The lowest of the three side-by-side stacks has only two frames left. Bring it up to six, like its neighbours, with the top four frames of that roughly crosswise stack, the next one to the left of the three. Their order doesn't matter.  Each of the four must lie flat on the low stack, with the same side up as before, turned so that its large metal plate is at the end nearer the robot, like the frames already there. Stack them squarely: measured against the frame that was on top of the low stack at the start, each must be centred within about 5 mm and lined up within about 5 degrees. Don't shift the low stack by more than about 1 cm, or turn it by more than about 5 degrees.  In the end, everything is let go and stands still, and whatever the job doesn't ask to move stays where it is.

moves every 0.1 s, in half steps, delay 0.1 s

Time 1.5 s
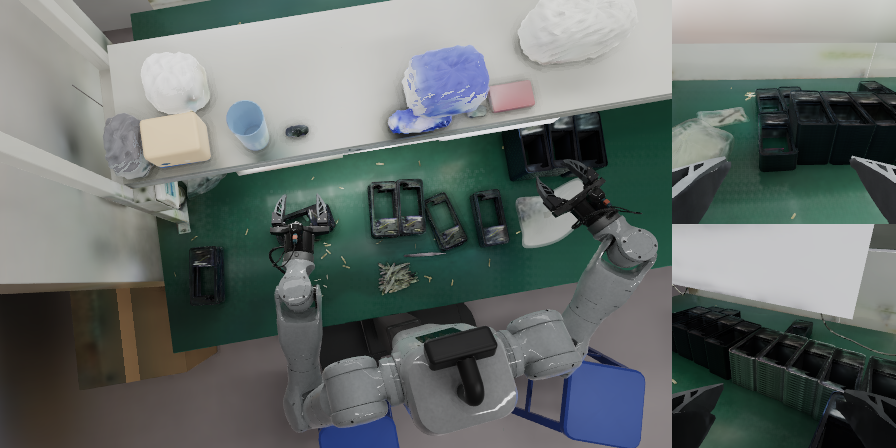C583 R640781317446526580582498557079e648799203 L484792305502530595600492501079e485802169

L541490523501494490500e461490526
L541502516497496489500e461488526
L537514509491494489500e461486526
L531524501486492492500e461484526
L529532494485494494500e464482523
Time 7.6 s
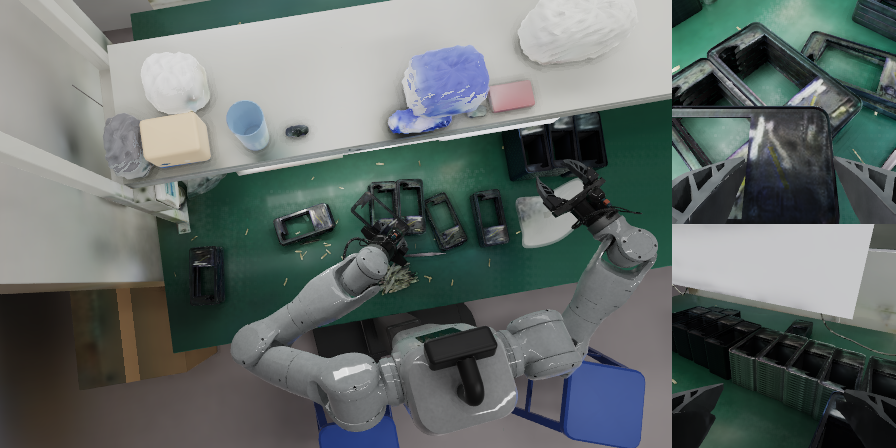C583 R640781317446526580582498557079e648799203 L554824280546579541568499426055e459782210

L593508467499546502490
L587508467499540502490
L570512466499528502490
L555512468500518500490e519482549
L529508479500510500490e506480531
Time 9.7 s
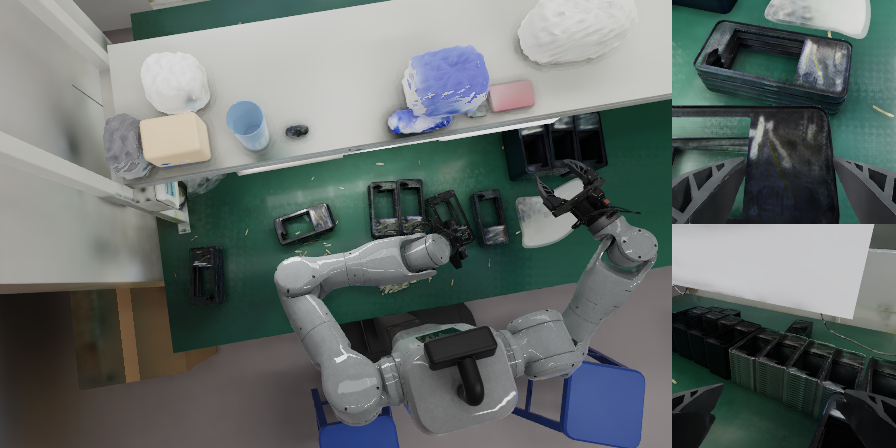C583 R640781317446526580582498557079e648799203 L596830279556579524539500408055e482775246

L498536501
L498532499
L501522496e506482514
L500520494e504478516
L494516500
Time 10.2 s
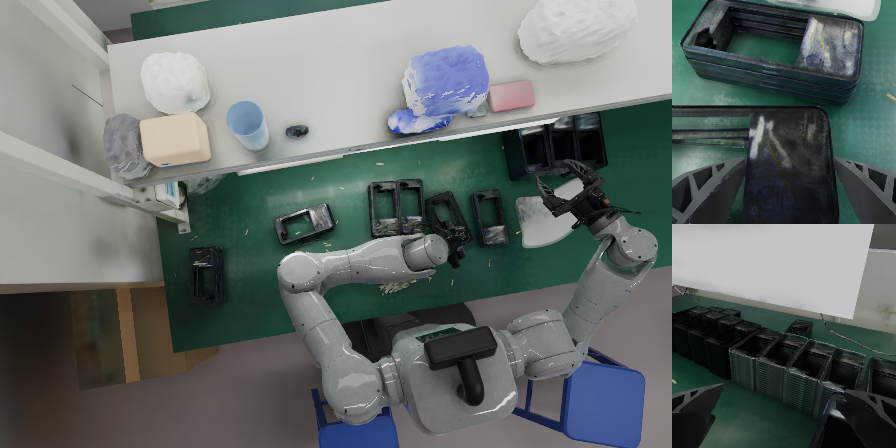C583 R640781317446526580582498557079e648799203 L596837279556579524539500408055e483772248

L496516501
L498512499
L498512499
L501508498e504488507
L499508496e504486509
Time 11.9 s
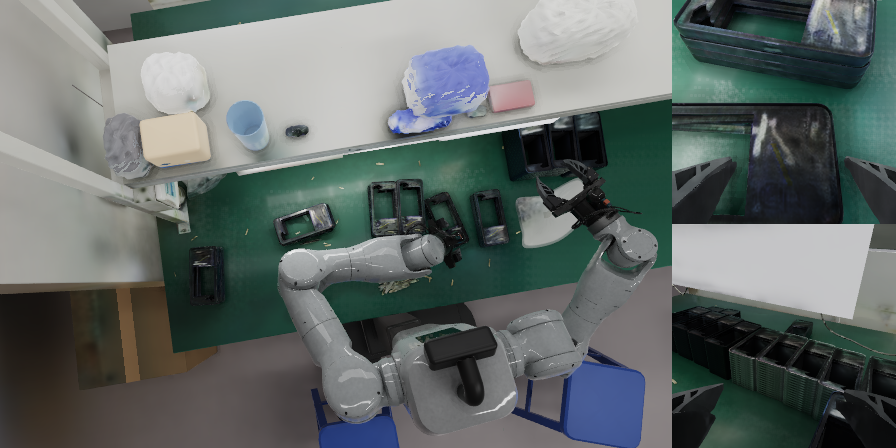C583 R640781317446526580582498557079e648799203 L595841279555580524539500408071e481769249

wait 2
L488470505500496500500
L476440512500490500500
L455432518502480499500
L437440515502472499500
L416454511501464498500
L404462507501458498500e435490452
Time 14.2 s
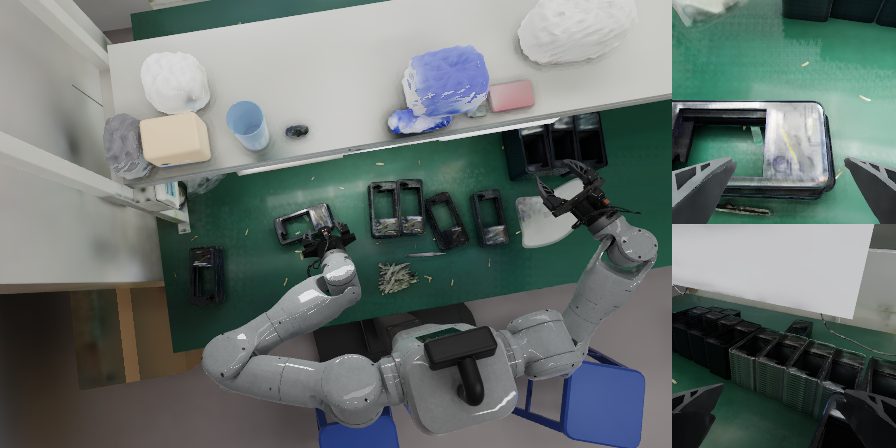C583 R640781317446526580582498557079e648799203 L493828286477576561594500535071e445761202

L495514488
L498510491
L498510491
L500510492
L501506496
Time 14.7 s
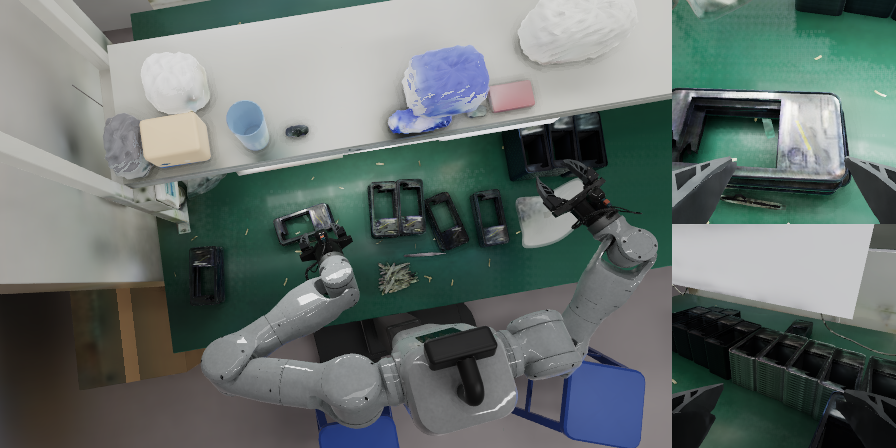C583 R640781317446526580582498557079e648799203 L492829285477576560593500536071e445761201

hold
hold
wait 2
L502504515
L505510533500502500500
L505512539500504500500
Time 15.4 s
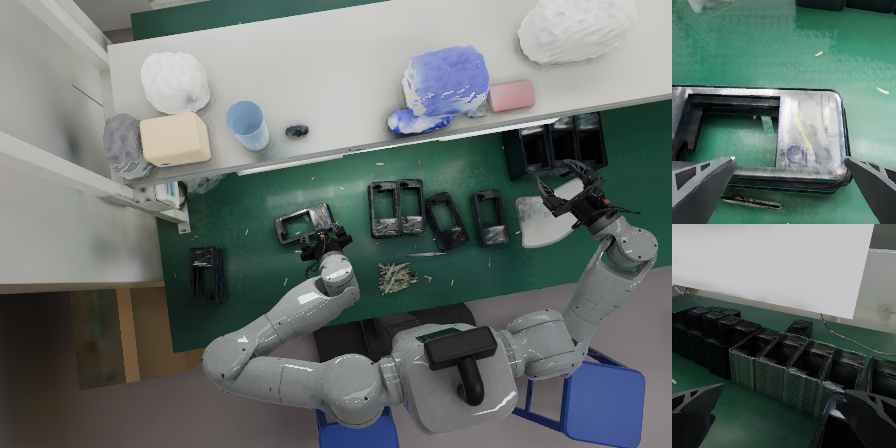C583 R640781317446526580582498557079e648799203 L493831287477577560594500535071e446762202

L503508534
L500500527
L501500523502502501500
L500500521
L499500518502502501500
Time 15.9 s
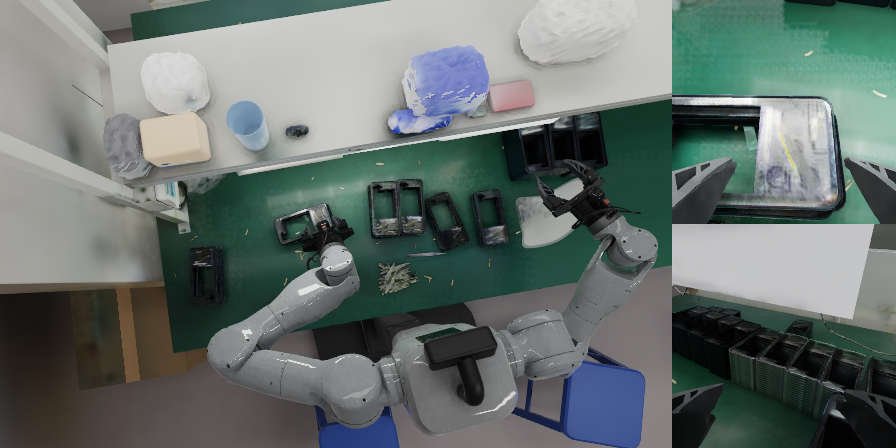C583 R640781317446526580582498557079e648799203 L494835292478577559594500534071e447764206

L499500516
L498500514
L499500512
L499502510
L501502511
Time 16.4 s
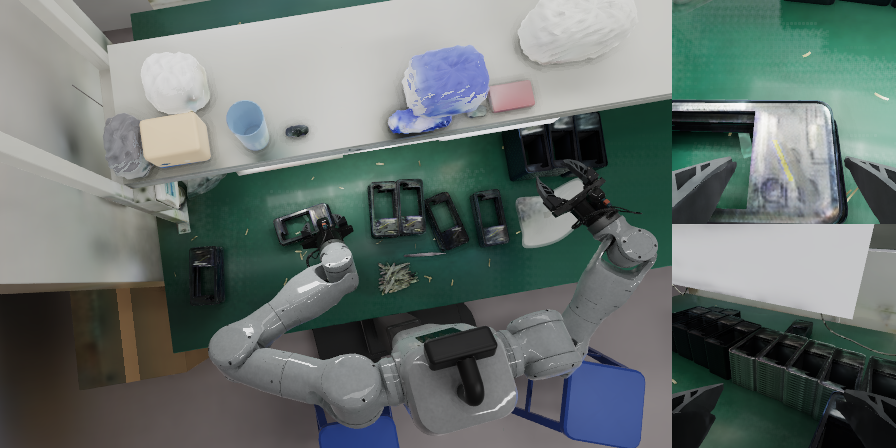C583 R640781317446526580582498557079e648799203 L494836294479577560594500533071e448765207

L500500508
L500498506
L501496504
L501496504
L501496504
L499496504
L499496502
L499496502
L499496502
L499496502
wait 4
L500500500500502500471
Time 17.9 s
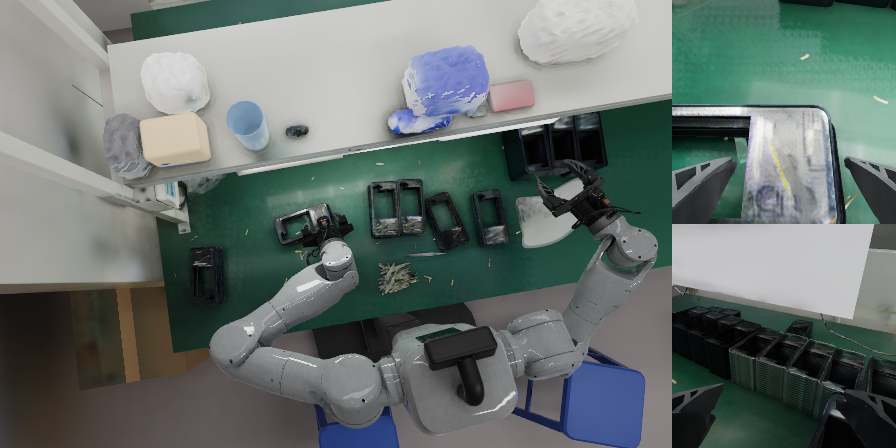C583 R640781317446526580582498557079e648799203 L494837294479577560594500533071e448765207

L500500500500502500471
L500500500500500500484
L500500500500500500489
L500500500500500500489
L502500501500500500489
L510482501500506500490
L520462502500512500490
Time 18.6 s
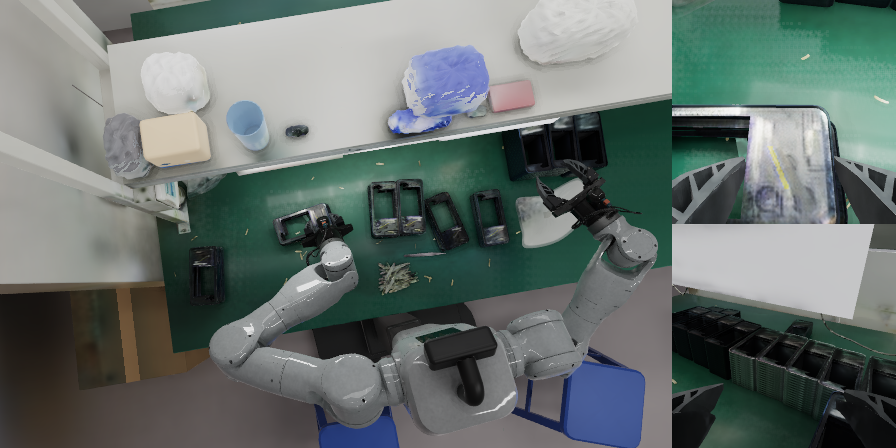C583 R640781317446526580582498557079e648799203 L495836294480577560595501531054e448764207

L539456501500524500490
L557460496500532500490
L576466489500542500490
L592472485500550500490
L602480480498556501490
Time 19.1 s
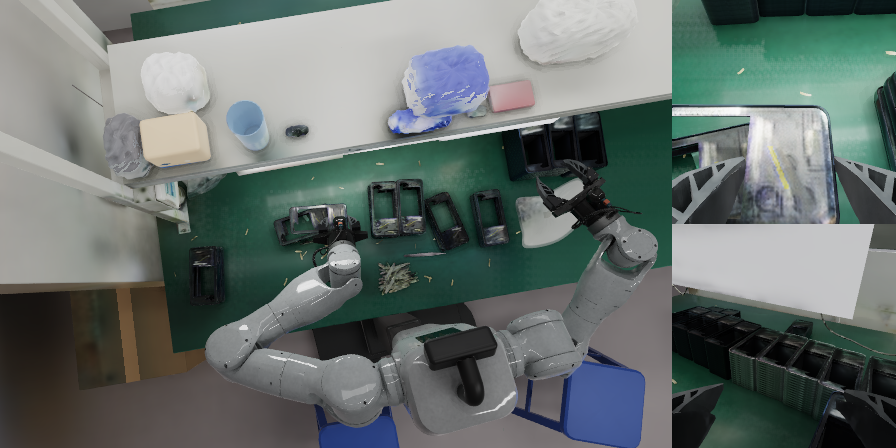C583 R640781317446526580582498557079e648799203 L511826292500577563600501498054e447762209

L611484476498560501490
L620486475500562500490
L623492471498564501490
L622496469498562501490e525520549
L619498472499560502490e531520557
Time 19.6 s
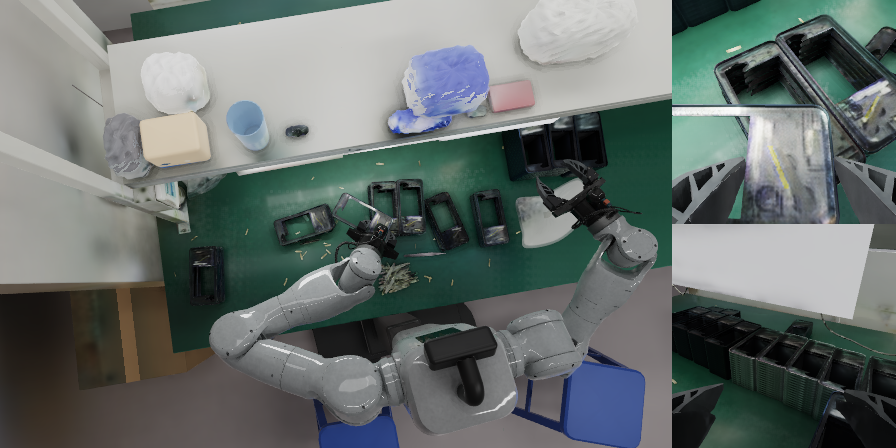C583 R640781317446526580582498557079e648799203 L543823285534579551582502442054e450762217

L616506467498556499490
L610508468498552501490
L594510469498544501490
L586510469498538501490
L567514470498526501490e539488557
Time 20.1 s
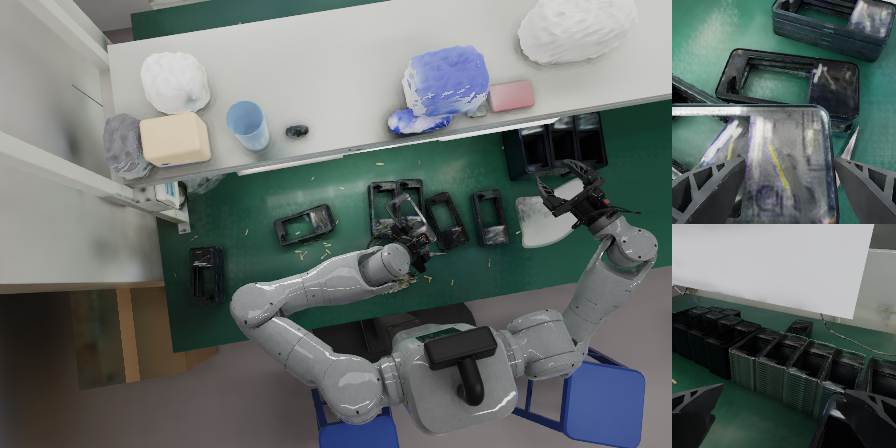C583 R640781317446526580582498557079e648799203 L571825275553580529548500412054e460765232

L556514473500516500490e536486548
L525510486501506502490
L507506496
hold
hold
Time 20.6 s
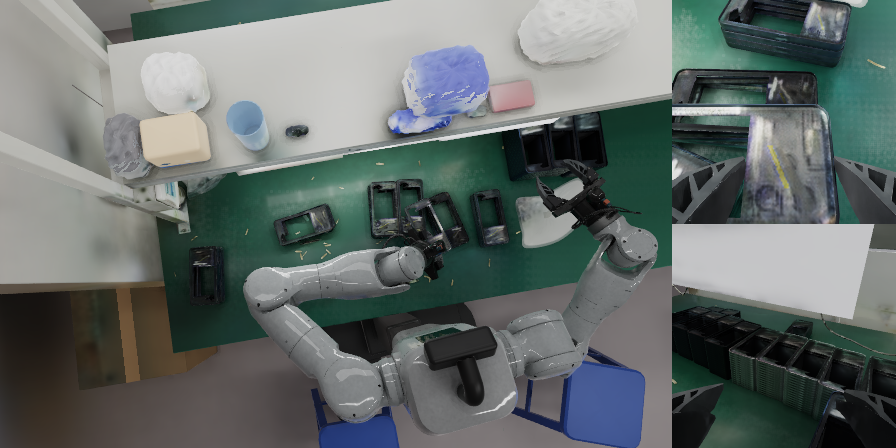C583 R640781317446526580582498557079e648799203 L578826272554580526542501409054e466764240

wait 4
L522500511
L544500519500502500490
L559500526
L562504529e561490549
L558510523e556486544
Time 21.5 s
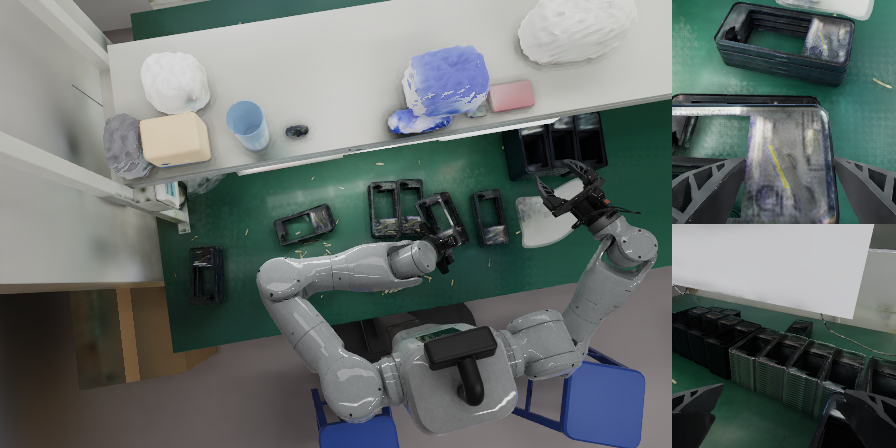C583 R640781317446526580582498557079e648799203 L589827276555580525541500409054e474765246

L542514527501502502490
L527522516
L514524508
L506528502
L504530495e505498504
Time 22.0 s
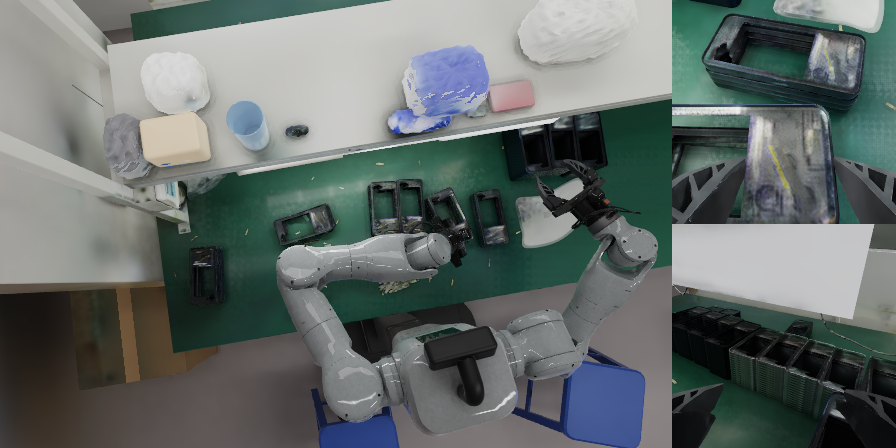C583 R640781317446526580582498557079e648799203 L596832280554580526541502409054e483765252

L502528494e505496504
L499518498
L497510503
L498510501
L496510501
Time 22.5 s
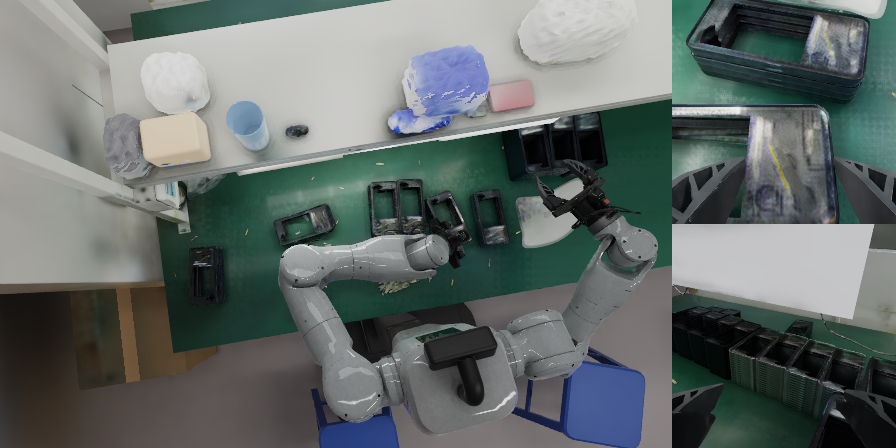C583 R640781317446526580582498557079e648799203 L596836279554580525541501409054e484765252

L496512499
L496512499
L494512498
L495510496
L497508497
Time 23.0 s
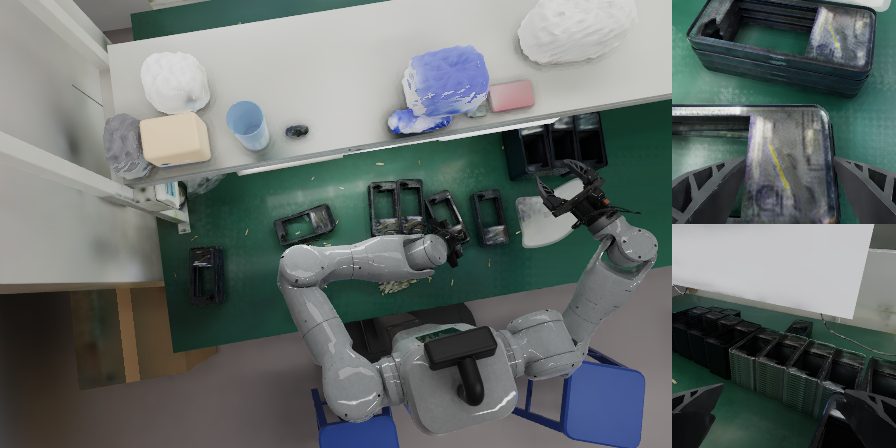C583 R640781317446526580582498557079e648799203 L595838280554580525541501409054e483765252

L499506496
L501504496
L501504496
L501504496
hold
hold
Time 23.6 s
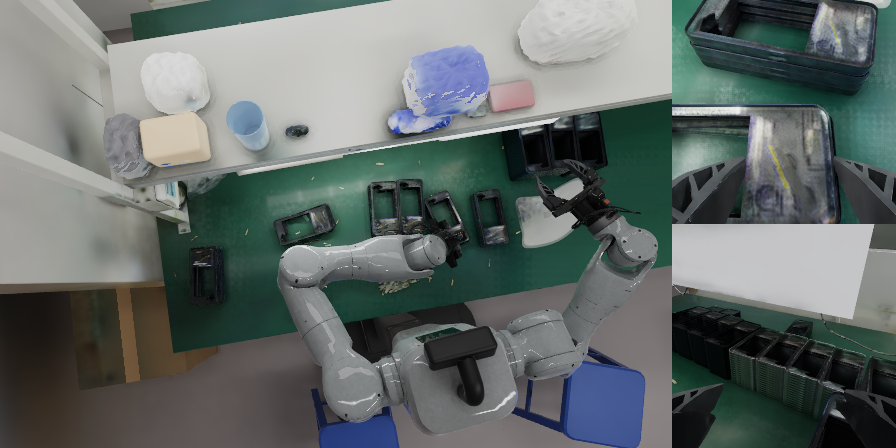C583 R640781317446526580582498557079e648799203 L595839280554580525541501409054e483766252

hold
hold
L501500498500500500519
L501500498500500500519
L500500500500500500513
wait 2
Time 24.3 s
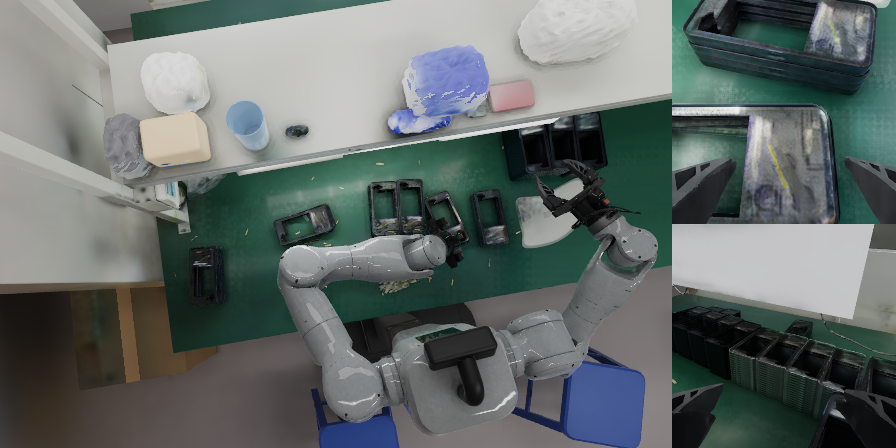C583 R640781317446526580582498557079e648799203 L595839280554580525541501409072e482765251

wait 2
L488472505500496500500
L476446510501492498500
L455436518502482499500
L435440523504472499500
L417452519504464499500
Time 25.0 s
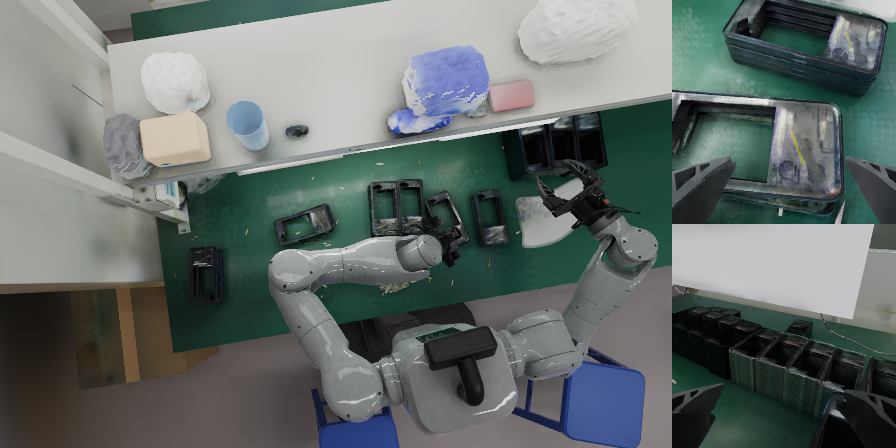C583 R640781317446526580582498557079e648799203 L587831281551580530551500414072e476764248

L404460516504460499500
L391472510502454499500
L381480507501448496500
L374488505501446496500
L367494505502444499500
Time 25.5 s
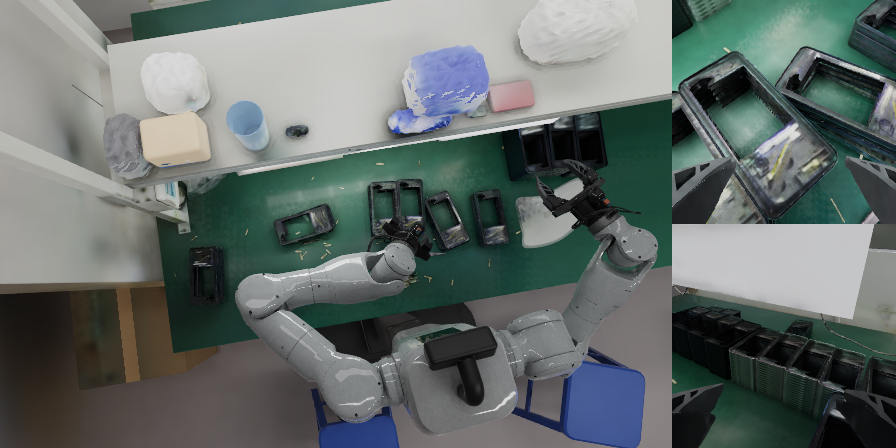C583 R640781317446526580582498557079e648799203 L558823286534579552582502443072e460763234

L363500504502444499500
L364506502501444498500e460504417
L367512499500444500500e469506422
L374514496501446498500
L383518495501452498500
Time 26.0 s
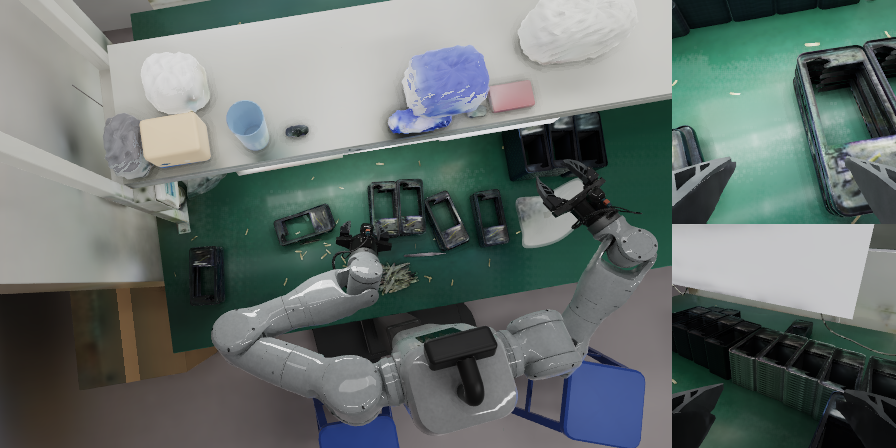C583 R640781317446526580582498557079e648799203 L519824288501577564600501498072e448762213

L389520495501454498500
L405524491500460500500
L416526488500468500500
L441528483500478500500
L456528481500486500500
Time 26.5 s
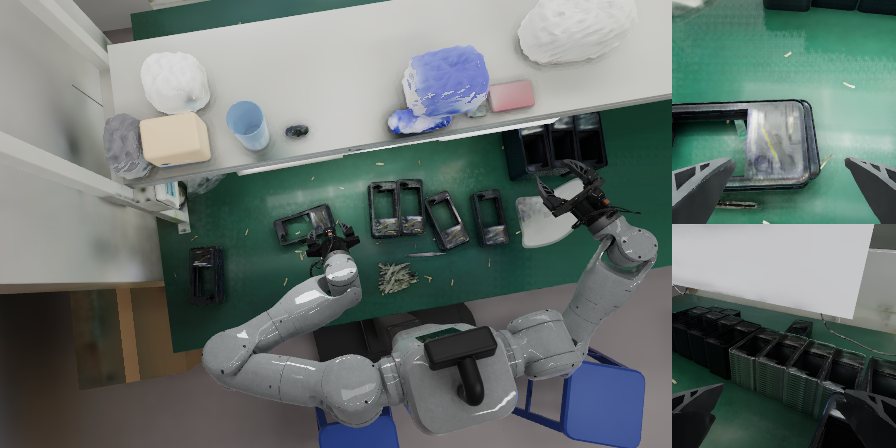C583 R640781317446526580582498557079e648799203 L496830286481576562595500530072e445760203

L481518486
L492508493
hold
hold
L502506515
L504510530
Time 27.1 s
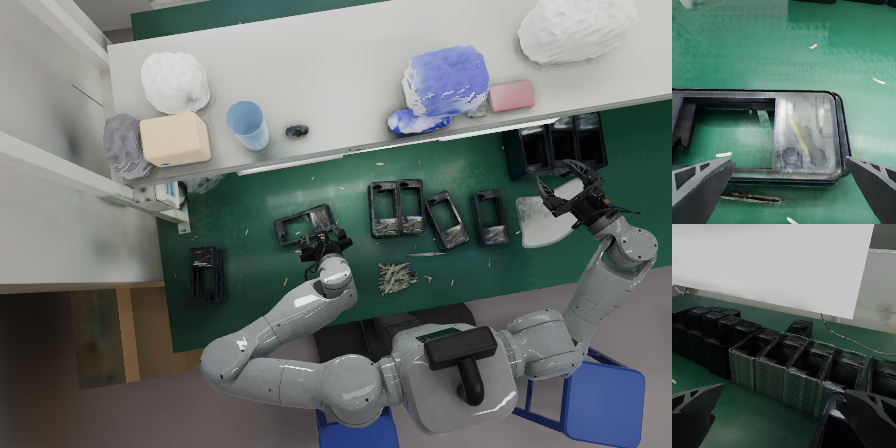C583 R640781317446526580582498557079e648799203 L493833285479577561595500532072e445760201

L504512535500502500500
L502508530
L500502523
L500502521
L501504519504502501500
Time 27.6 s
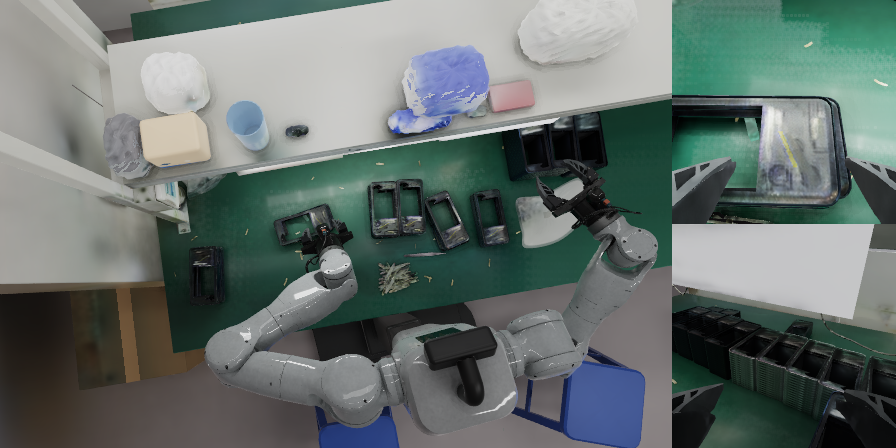C583 R640781317446526580582498557079e648799203 L494836289480578560595500532072e446762205

L499502516
L499504510
L501504511
L501506511
L500506508
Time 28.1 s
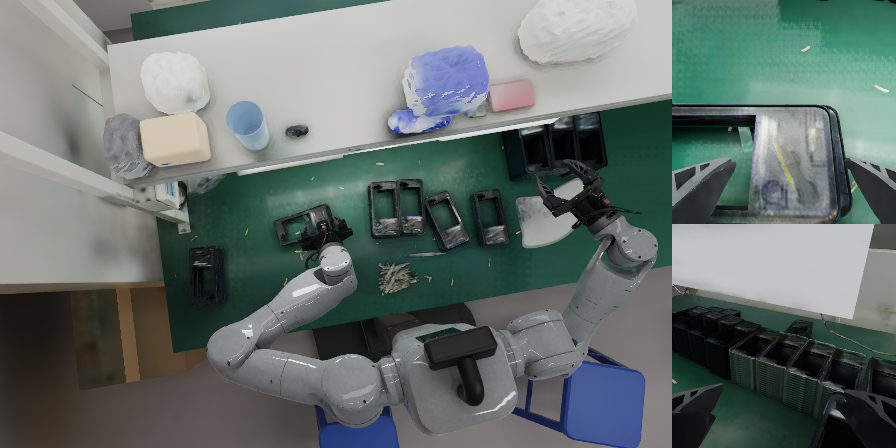C583 R640781317446526580582498557079e648799203 L494838292480577561595500531072e447763206

L500508506
L501506504
hold
hold
hold
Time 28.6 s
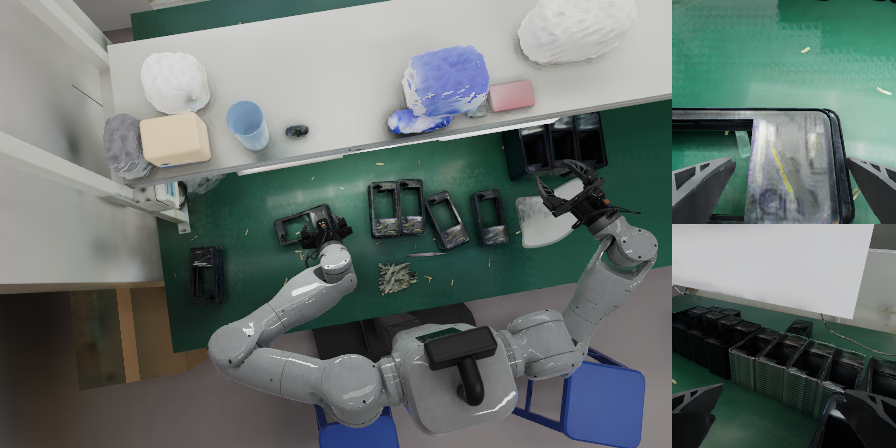C583 R640781317446526580582498557079e648799203 L493839293480576561595500531072e447764207

L502500499498502499470
L502500499498502499470
L499498502500500500483
L499498502500500500489
L499498502500500500489
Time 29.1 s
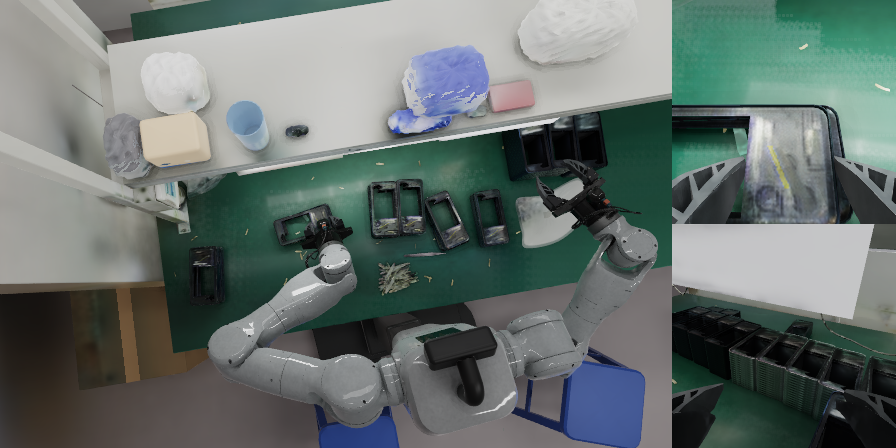C583 R640781317446526580582498557079e648799203 L494839293480577561595500530054e447763207

L499498502500500500489
L510476503500506500490
L518454503500512500490
L541442504502522501490
L558446500502532501490
L581456495502544501490
L592462492502550501490
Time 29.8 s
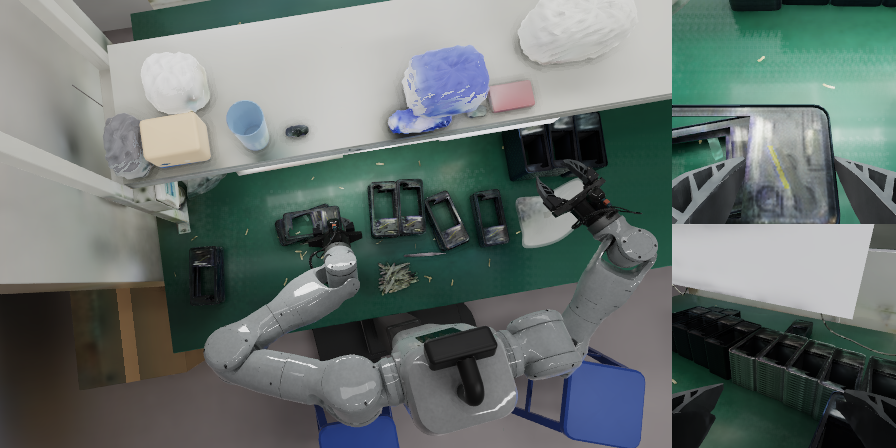C583 R640781317446526580582498557079e648799203 L506829292495578563600501506055e446760208

L606470485500554500490
L615472484500558500490
L623478480500562500490
L623484478500564500490e517516541
L624490474500564500490e525520549
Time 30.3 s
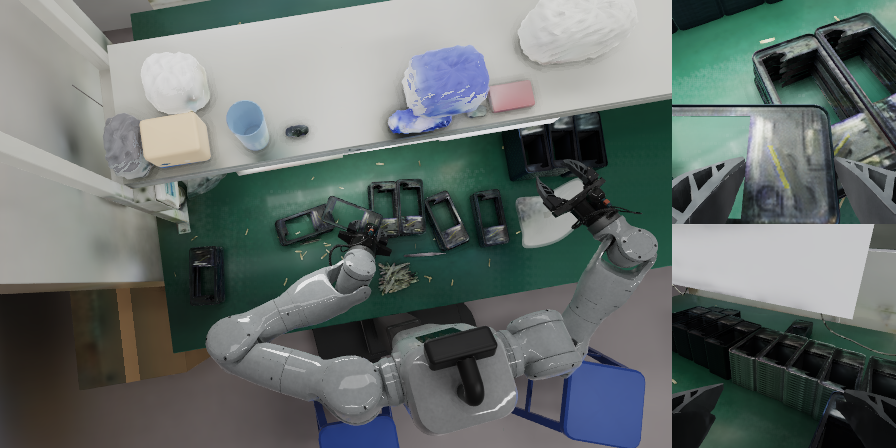C583 R640781317446526580582498557079e648799203 L537824286529579555588501452055e449761215

L621496473500560500490
L615502469498556501490
L610500474499552502490
L597504474501544502490
L587508473499536502490
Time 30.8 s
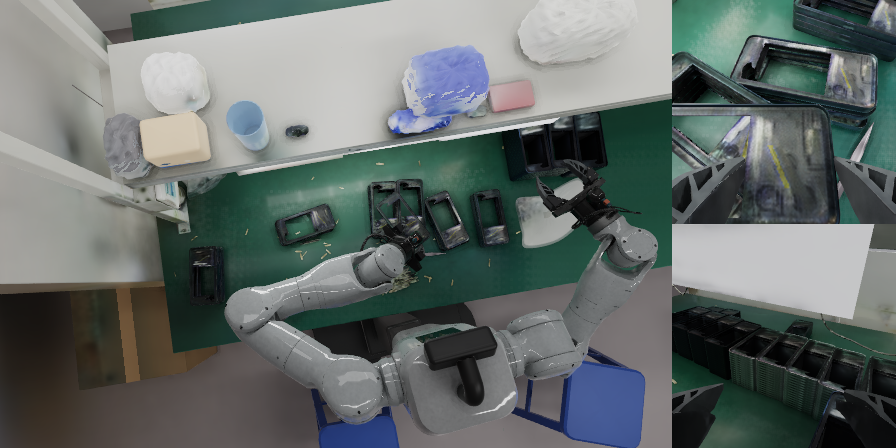C583 R640781317446526580582498557079e648799203 L567824277551579533554500416055e458764230

L571510473500526500490e542490556
L555512476502516501490e535488546
L525508486501508502490
L507502498
L499498504
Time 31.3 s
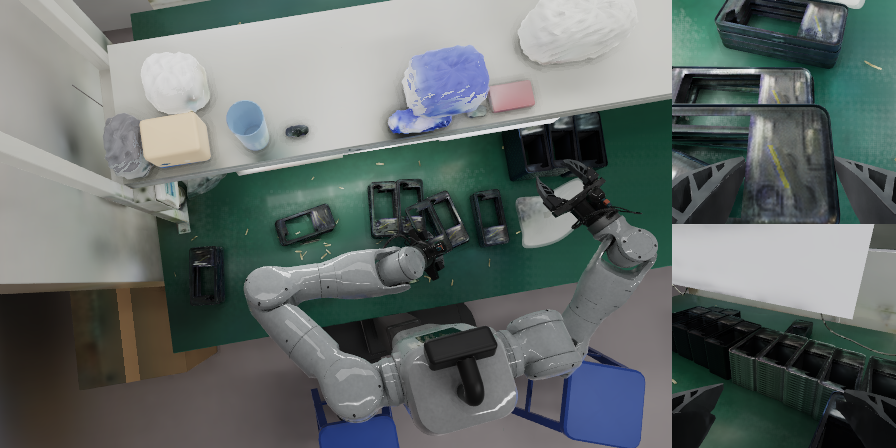C583 R640781317446526580582498557079e648799203 L578827271555580525542500409055e465764240

L499498504
L499498504
hold
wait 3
L522498511
L544498519
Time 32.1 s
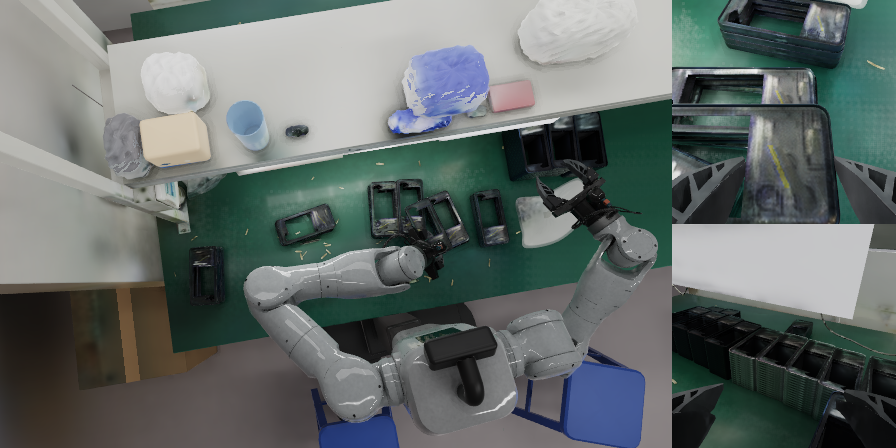C583 R640781317446526580582498557079e648799203 L580827273555580526542500409055e468763242

L559500526500502500490
L561504526e559492547
L537504515e536484533
L525510516
L531516515501502502490
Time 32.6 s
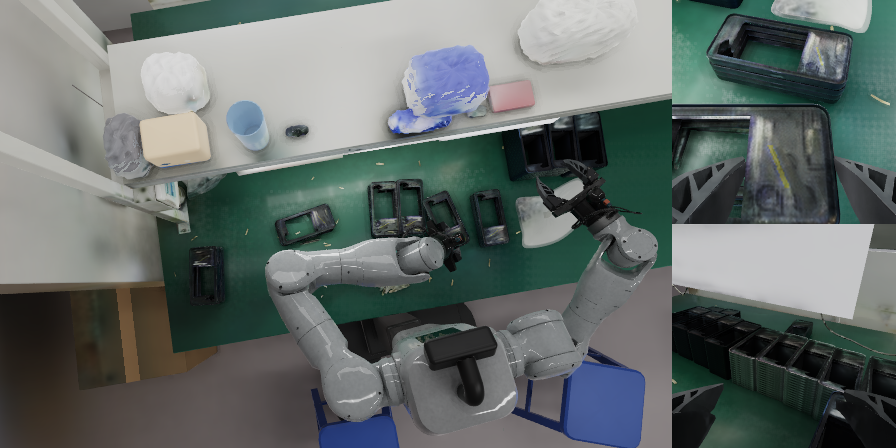C583 R640781317446526580582498557079e648799203 L592827278555580525541500409055e478763250

L524512509
L512518501
L508526500e512496508
L508522494e510494507
L499518498
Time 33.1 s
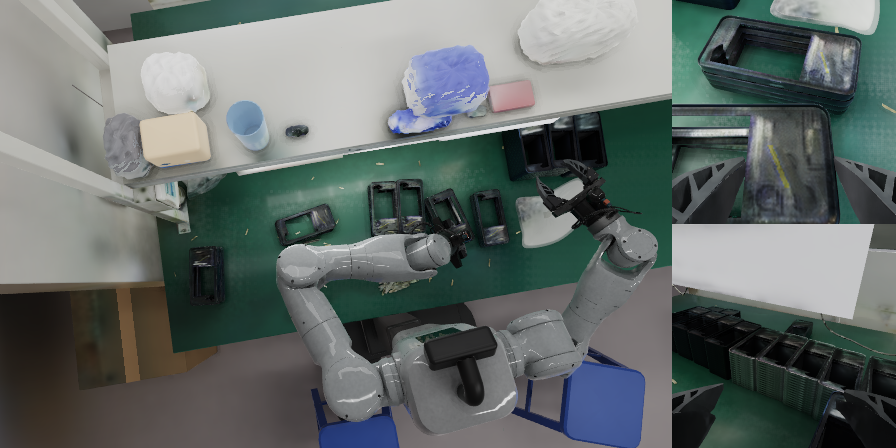C583 R640781317446526580582498557079e648799203 L596831279555580525540501408055e483763252

L498516501
L498516499
L499514498
L499514496
L500514494
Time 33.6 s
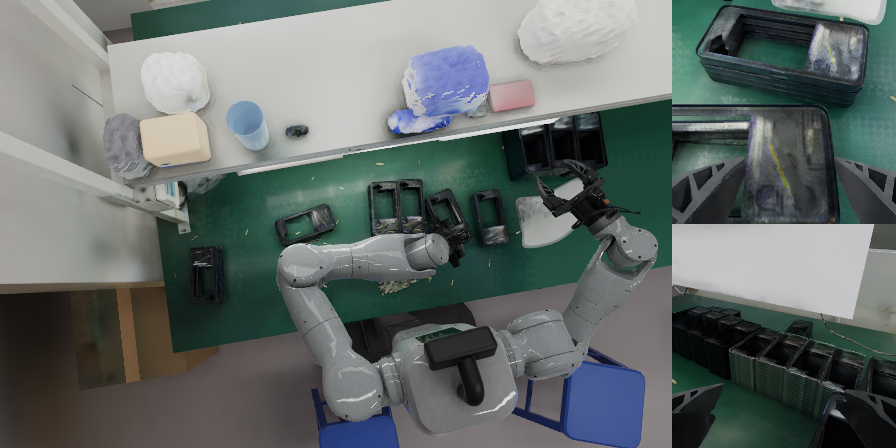C583 R640781317446526580582498557079e648799203 L595834280555580526540502408055e483763253

L498514491
L498516491
L498514493
L498510493
L500506494
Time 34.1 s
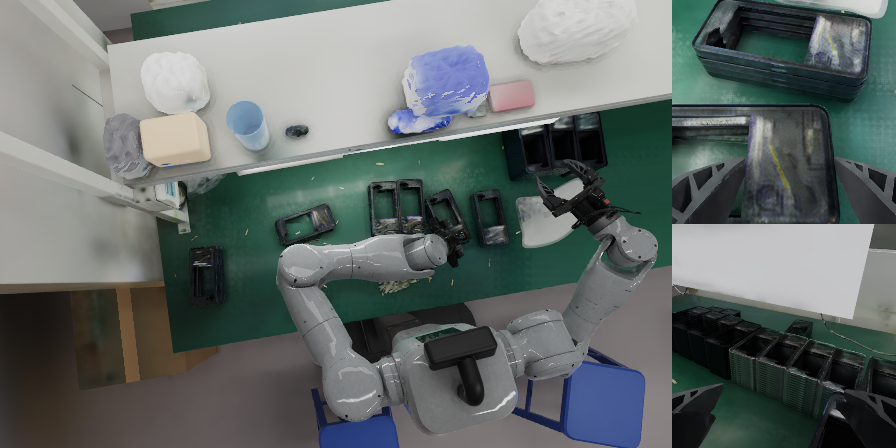C583 R640781317446526580582498557079e648799203 L595835280555580526540502408055e483763253

L500506494
L500506494
L500506494
L499504496
hold
hold
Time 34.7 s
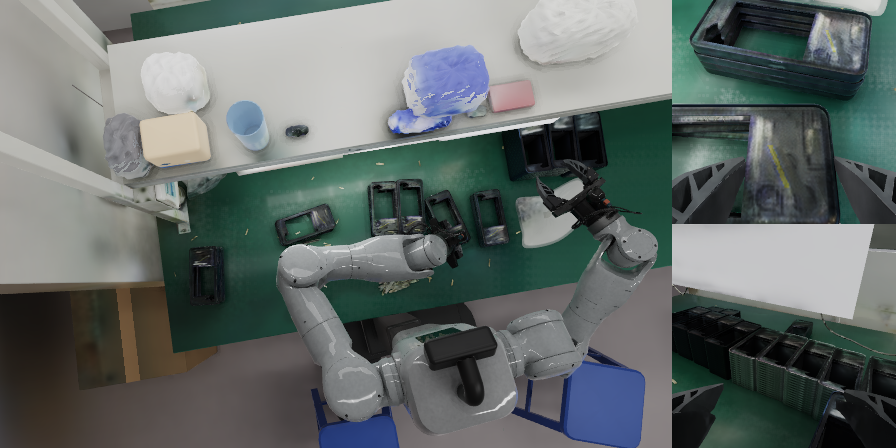C583 R640781317446526580582498557079e648799203 L595836280555580525540501408055e483764252

hold
L501500498498500499519
L501500498498500499519
L500500500500500500512
hold
hold
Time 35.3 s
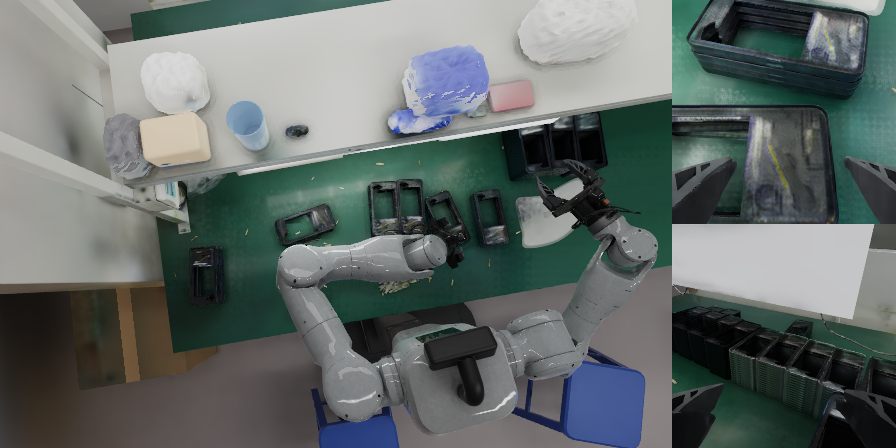C583 R640781317446526580582498557079e648799203 L595836279555580524540501408071e481764251

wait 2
L488476505500496500500
L476452510500490500500
L456444516502482499500
L437446521505474497500
L416458517504466499500
L404464514504460499500
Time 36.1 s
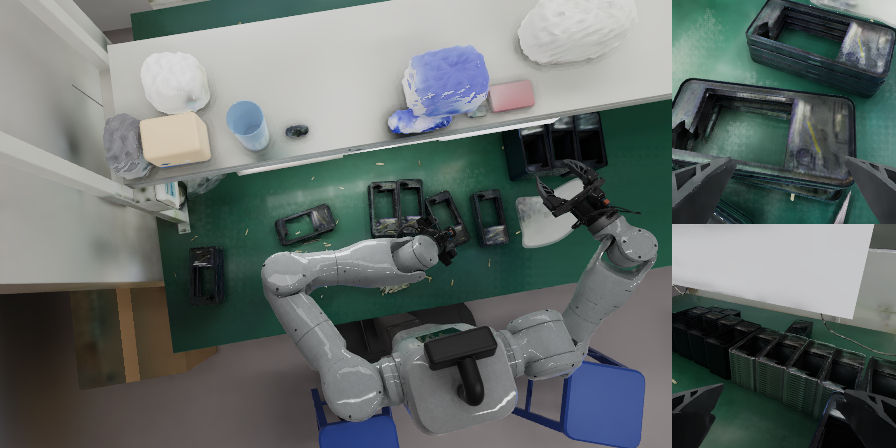C583 R640781317446526580582498557079e648799203 L580826283548580536559501419071e471762245

L391476508502454499500
L382484505501450498500
L372492502501446498500
L368496503502444499500
L367504499502444499500e453508411
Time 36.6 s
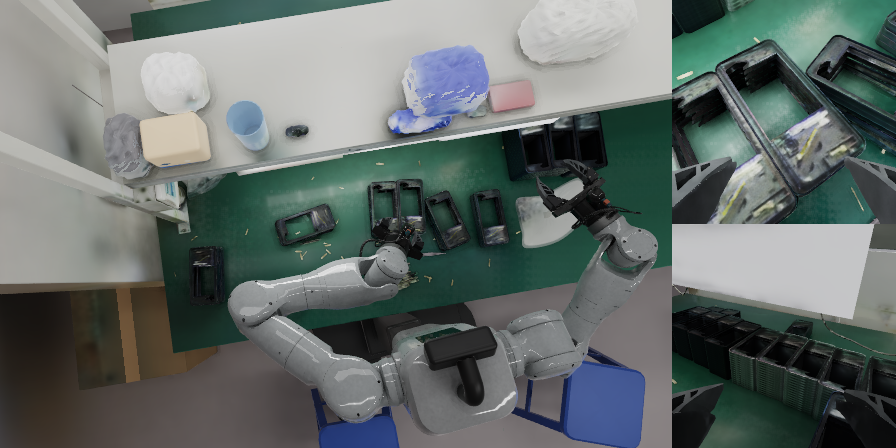C583 R640781317446526580582498557079e648799203 L547823287526578557590502457071e455762227

L367510499501444498500e459506411
L370516495501446498500
L371516498502448499500
L383520495501452498500
L390524493501456498500
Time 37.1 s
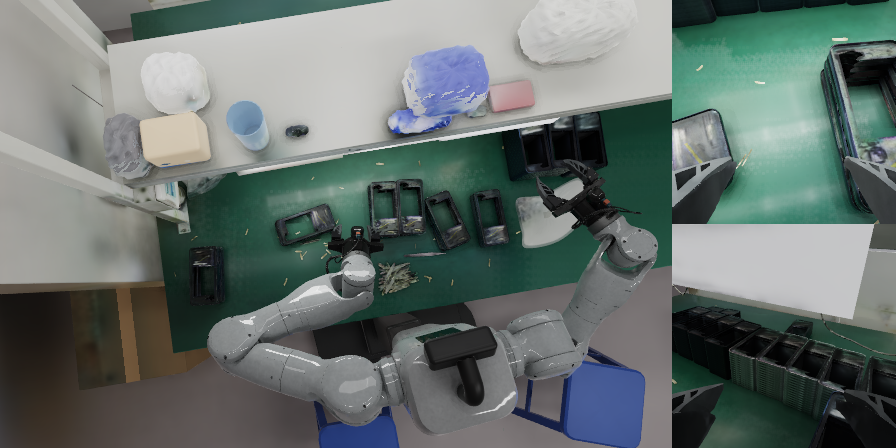C583 R640781317446526580582498557079e648799203 L513826287497577564600501505071e447761209

L405528489500462500500
L417530486499468502500
L441530483500480500500
L456532479500486500500
L479522486500492500500
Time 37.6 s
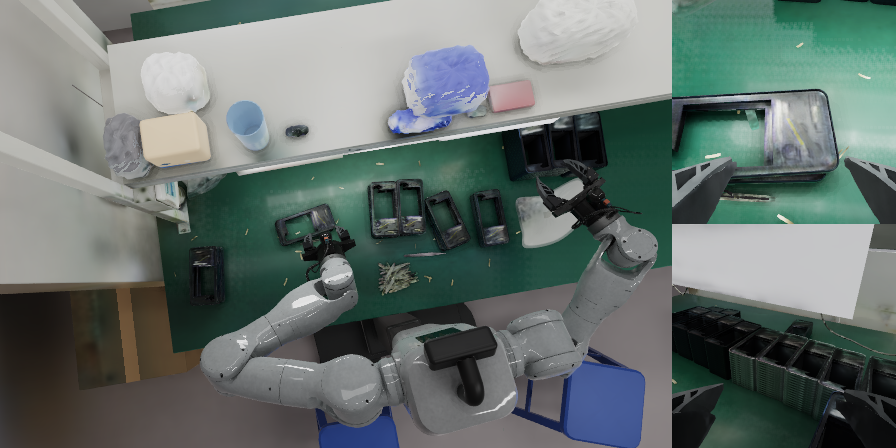C583 R640781317446526580582498557079e648799203 L494833283481576562595500530071e445759201

L495510494
hold
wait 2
L506504521
L512508539
L507502533
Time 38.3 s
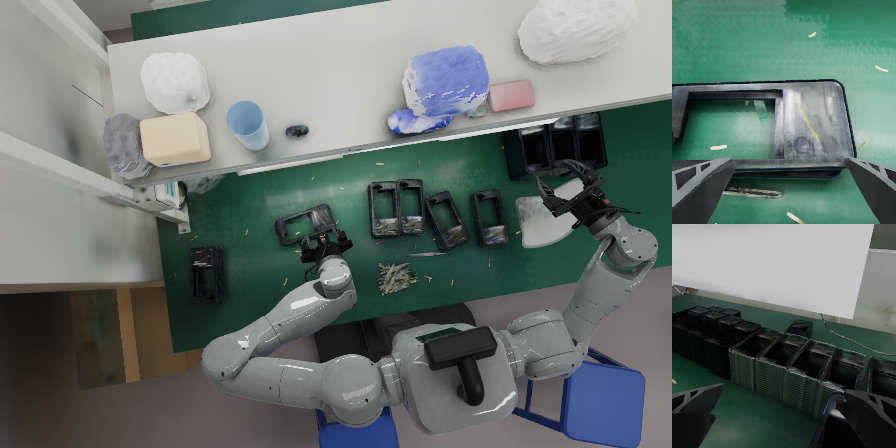C583 R640781317446526580582498557079e648799203 L495837285481577560595500531071e445760202

L503498532502498501500
L503500534
L503500532504498501500
L500502527
L501502523502496501500
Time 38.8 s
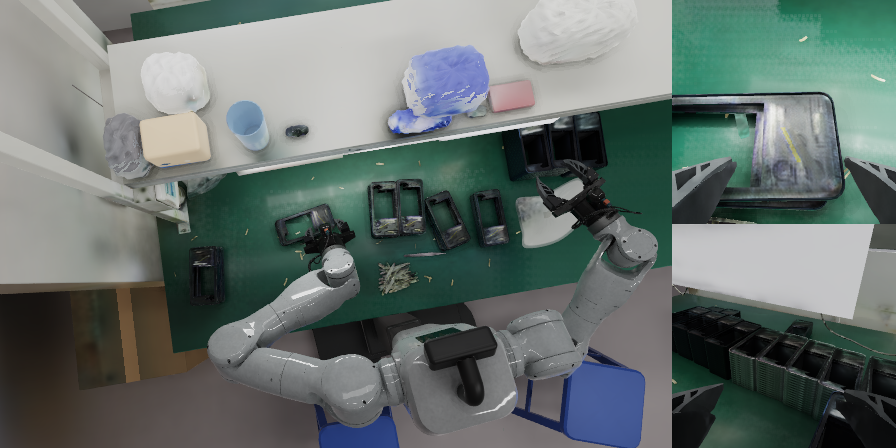C583 R640781317446526580582498557079e648799203 L496839291479577560595500532071e447764208

L500500521
L501500517
L500496513
L501498511
L500500513
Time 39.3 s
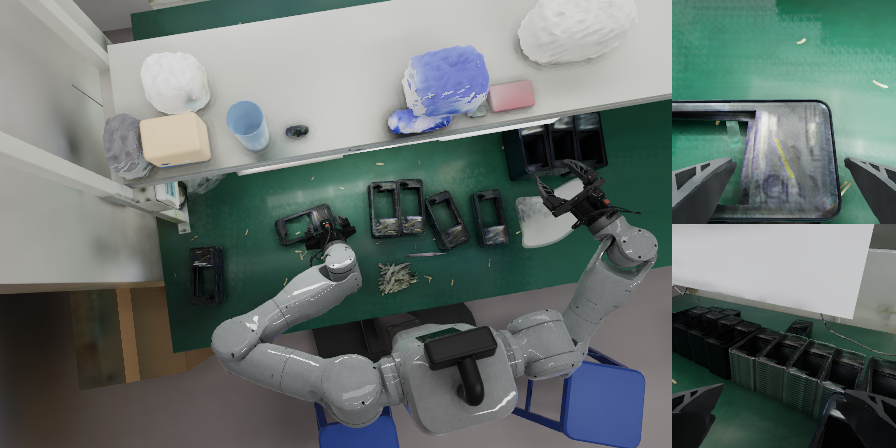C583 R640781317446526580582498557079e648799203 L496840293478577560594500533071e449765210

L499502512
L499504510
L500502508
L501500504
hold
